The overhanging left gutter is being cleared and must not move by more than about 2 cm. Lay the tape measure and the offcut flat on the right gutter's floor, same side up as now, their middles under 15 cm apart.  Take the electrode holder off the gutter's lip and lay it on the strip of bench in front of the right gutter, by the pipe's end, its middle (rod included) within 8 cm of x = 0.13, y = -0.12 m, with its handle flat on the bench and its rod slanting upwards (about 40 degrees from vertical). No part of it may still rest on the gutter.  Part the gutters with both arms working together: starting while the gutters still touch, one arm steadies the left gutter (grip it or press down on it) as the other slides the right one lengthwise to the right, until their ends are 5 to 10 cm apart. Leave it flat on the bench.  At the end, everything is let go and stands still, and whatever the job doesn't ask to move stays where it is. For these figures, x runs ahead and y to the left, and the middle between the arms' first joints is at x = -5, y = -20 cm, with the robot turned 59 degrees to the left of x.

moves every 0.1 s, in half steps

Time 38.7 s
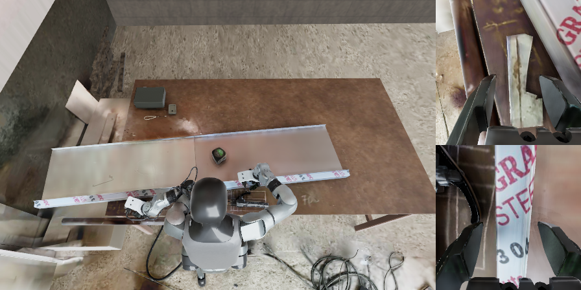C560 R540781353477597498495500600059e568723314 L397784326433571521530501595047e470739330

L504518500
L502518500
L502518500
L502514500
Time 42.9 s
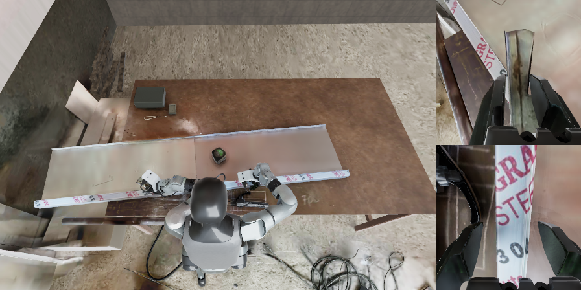C560 R540781353477597499495500600059e568723314 L415765349430566526549518585025e491725325

L525468579506518517490e516500484
L535466595504522519490
L523466575506516515490
L528470574507516513490
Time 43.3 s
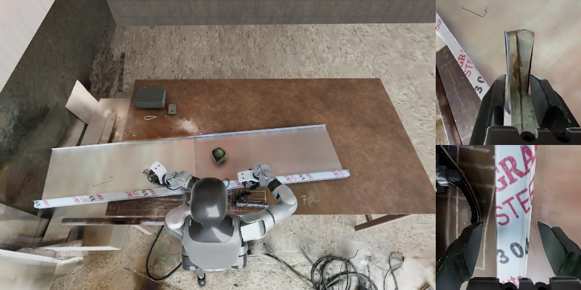C560 R540781353477597499495500600059e568723314 L421764359428563530555525580025e494725323

L533468580507518513490
L543466596506524515490
L531466578509520511490
L535466577509522509490
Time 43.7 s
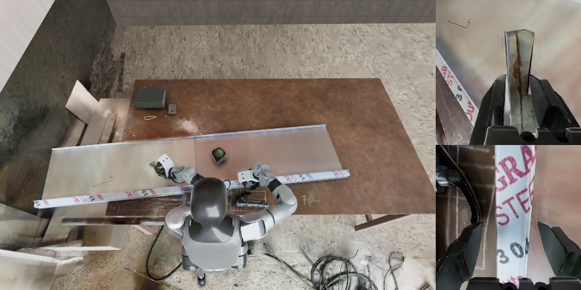C560 R540781353477597499495500600059e568723314 L428765369429561536562530573025e494725323

L541466581507524509490
L550466592507528511490
L538466573507522509490
L540466571509526507490
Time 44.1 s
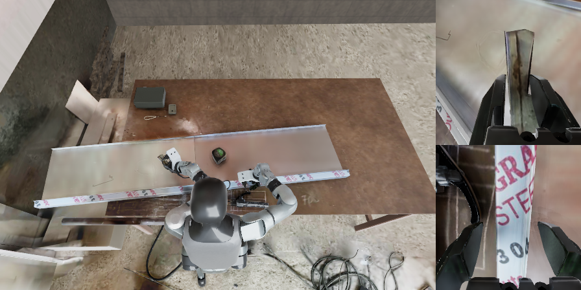C560 R540781353477597499495500600059e568723314 L436765379433561543570532564025e494724323

L546466574507530507490
L553468579507534505490
L561472578508538501490
L568474576508540497490
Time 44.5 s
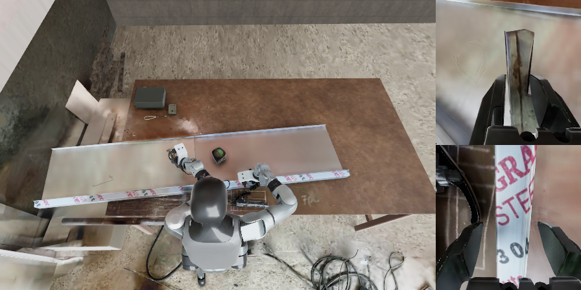C560 R540781353477597499495500600059e568723314 L446767387443563552581532549025e494724324

L553472563508534499490
L554476555509536495490
L560478553507540491490
L569484548508544487490
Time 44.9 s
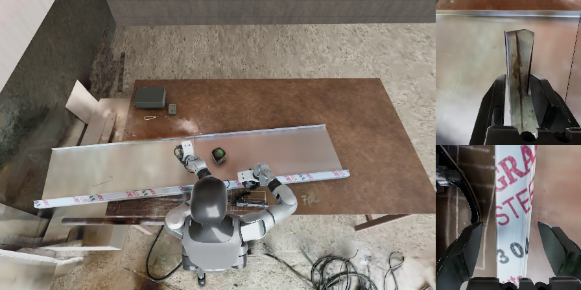C560 R540781353477597499495500600059e568723314 L457769393459568561591527531025e493724324

L572490543506546485490e498514498
L568490536506546485490e496518498
L572488537508546483490
L576482539510546479490
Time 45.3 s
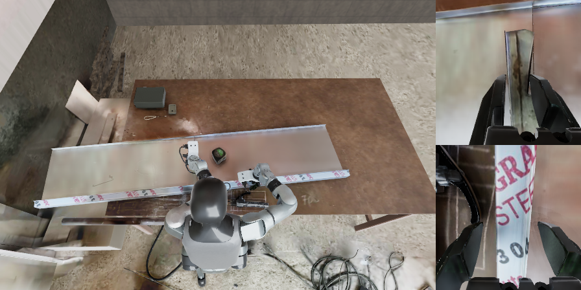C560 R540781353477597499495500600059e568723314 L469773395483574566599515508025e492727324

L572488537508546481490
L571502534506548483490
L567510532506546483490
L551502528509534489490
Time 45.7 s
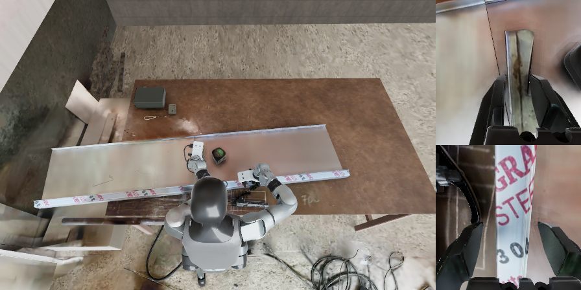C560 R540781353477597499495500600059e568723314 L479779397508576565599502485025e489730325

L533502526511520495490
L522506523510512497490
L516510522510510497490e482522502
L511504523512508499490e484520502
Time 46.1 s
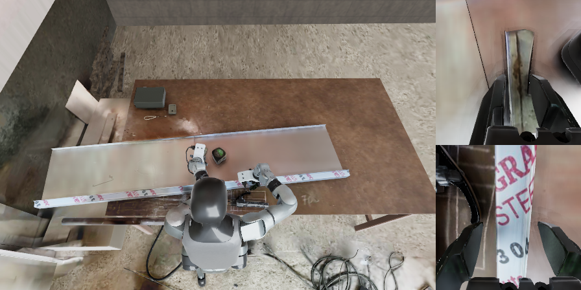C560 R540781353477597499495500600059e568723314 L482785397514576564598500479025e487732326

L513494526514508500490
L514492522510506499490
L512494518508506499490
L509498513506504499490
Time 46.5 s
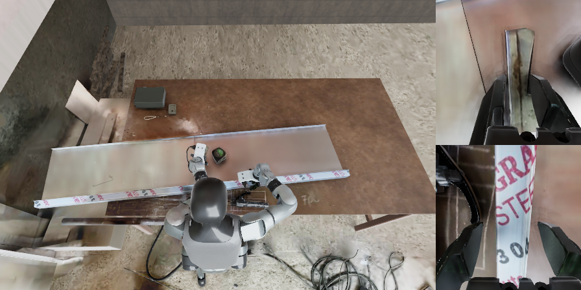C560 R540781353477597499495500600059e568723314 L483785399515574566597500478025e485734326

L507502509506504499490
L507506507
L506510503
L506510501
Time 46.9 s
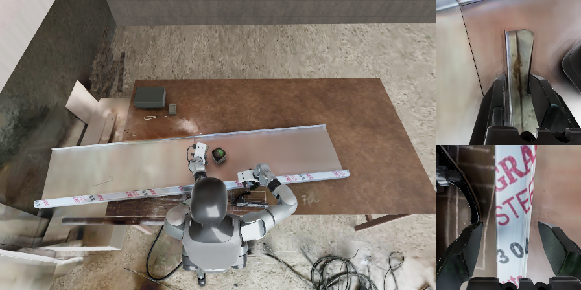C560 R540781353477597499495500600059e568723314 L483785400516571569597501476025e484735327

L504510498
L502508496
L503508494
L503508494
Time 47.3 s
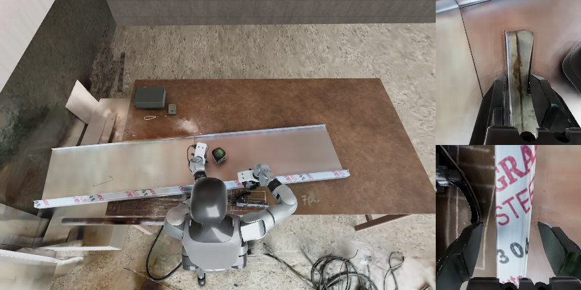C560 R540781353477597499495500600059e568723314 L483785401516571569597501476025e484735327

L501508494
L503508494
L501508494
L501508494
L501508494
L503508494
L503508494
L501508494
L500508496
L500504498
L502500500500500500490
L502500498500500500515
L500500500500500500515
L500500500500500500513
L506502499
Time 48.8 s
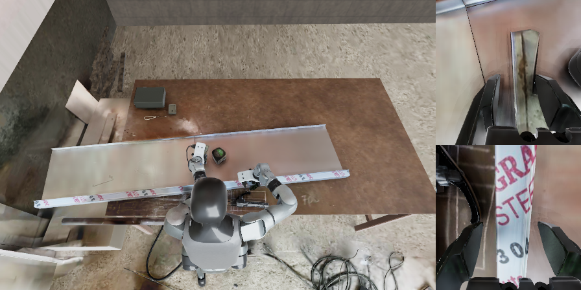C560 R540781353477597499495500600059e568723314 L482785401514570570598502478039e484735327

L506502499
L506502499
L506502499
L506486499
L506470499
L486446496498502500500
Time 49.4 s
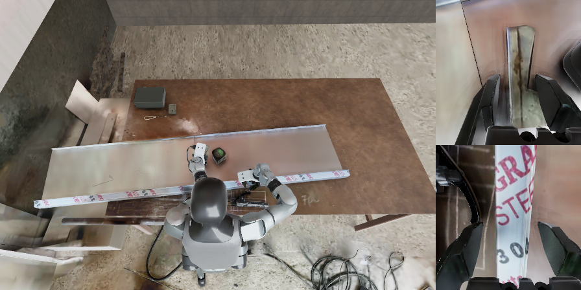C560 R540781353477597499495500600059e568723314 L483785399516573566597499478039e484734327

L459422503500502502500
L430426510504502504484
L416446512503502506484
L420466511503504506491
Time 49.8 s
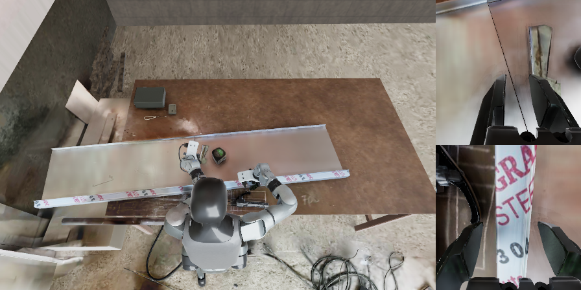C560 R540781353477597499495500600059e568723314 L472779397516576563598498478024e483733328

L424482509501504506482
L431490508502504504482
L434492510504506504491e450518512
L464486514505508505500e465516506
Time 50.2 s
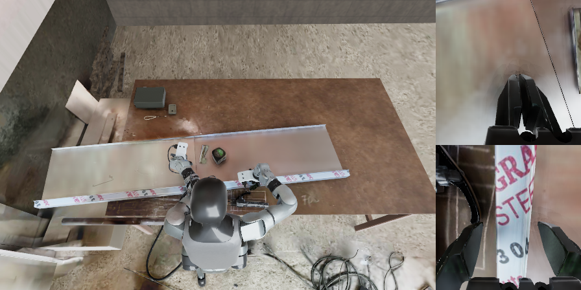C560 R540781353477597499495500600059e568723314 L459783395514579559598499480002e476736330

L488492519508506503496
L505496525510506501500
L502506520510504501500
L500504520510504503500
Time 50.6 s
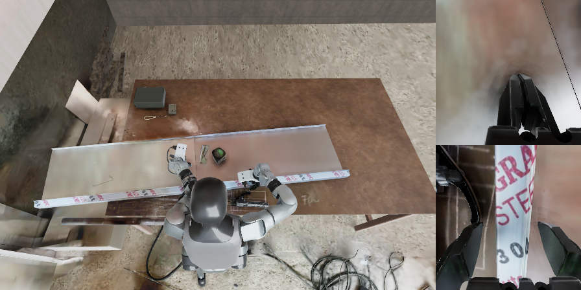C560 R540781353477597499495500600059e568723314 L458786396515579560597498478000e473738330

L500500518510504503500
L501504512506504501500
L499508508
L500510504
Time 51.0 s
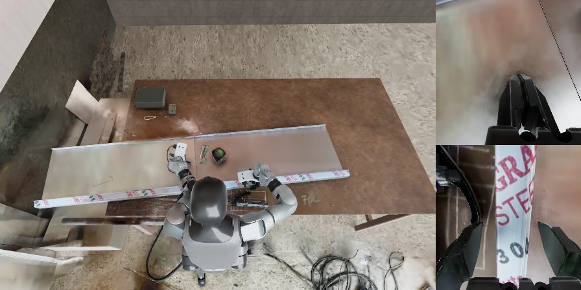C560 R540781353477597499495500600059e568723314 L458786398515576563597500476000e472738331

L500516500
L500520498
L500520496
L501520492
